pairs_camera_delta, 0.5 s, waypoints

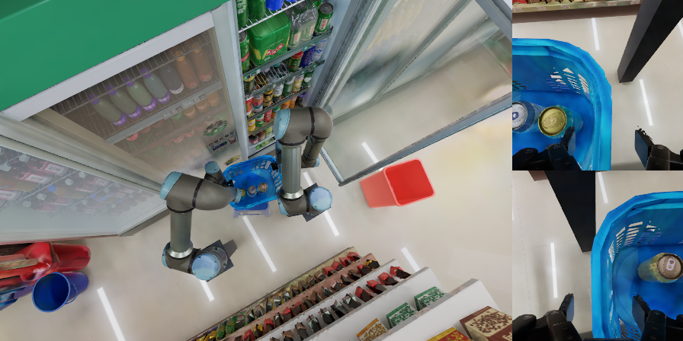R 167 -12 1676, 8 43 90, -95 31 -6, 65. L -196 139 1644, 13 51 85, -92 37 -8, 65. Camera 2397, 0 -21 -98

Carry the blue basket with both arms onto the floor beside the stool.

R: position x=+6 y=+32 z=+66 rotation rx=+0.0 ry=-0.1 rz=-0.6 grip=+1 | L: position x=+12 y=+42 z=+62 rotation rx=+0.1 ry=-0.1 rz=-0.6 grip=-1
